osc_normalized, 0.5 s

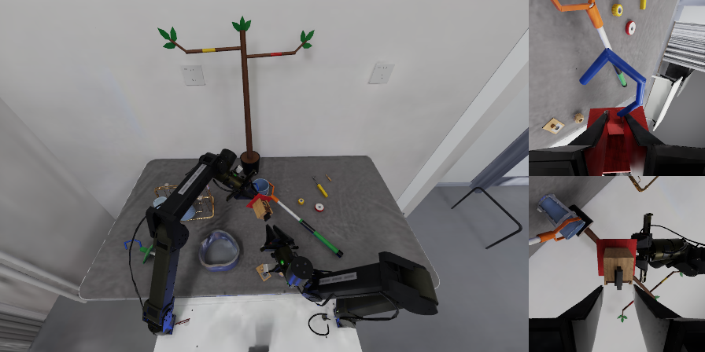R 235 -67 226, 94 34 2, -26 68 68, 32. L 375 -14 227, -14 -75 -65, 16 -66 73, 17. Camera -125 -22 880, 68 -3 -73, -4 -100 1

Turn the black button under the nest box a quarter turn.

[0.114, 0.048, 0.014, 0.003, 0.017, -0.018, 0.45, 0.000, 0.000, 0.000, 0.000, 0.000, 0.000, 1.00]
